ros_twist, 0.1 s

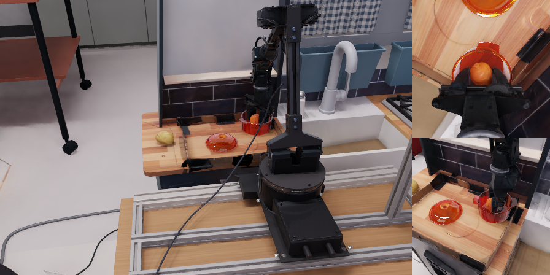R 310 -3 35, -2 2 -100, 81 58 0, 32. Camera -553 226 558, 83 -9 -55, -11 -99 -1

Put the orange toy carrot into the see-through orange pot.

twist: {linear: {x: 0.003, y: -0.002, z: 0.005}, angular: {x: 0.00, y: -0.16, z: 0.05}}
gripper: {position: 0.044}
